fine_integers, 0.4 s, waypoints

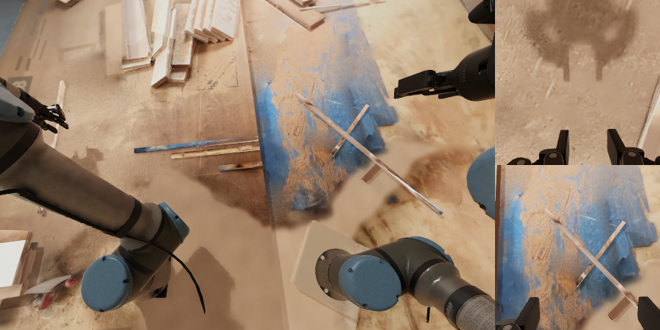R 372 -367 400, 46 0 -89, -1 -100 0, 87. L 489 685 77, 1 -2 -100, -43 90 -2, 37. Camera 75 -18 755, 36 0 -93, 0 -100 0
37218,-36707,40025,-30509,92,-7434,8717,48945,68475,7678,-6995,30624,-400,3741

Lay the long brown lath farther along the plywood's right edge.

37218,-36708,40026,-30509,92,-7434,8720,48937,78136,4672,-2954,31296,-390,4782
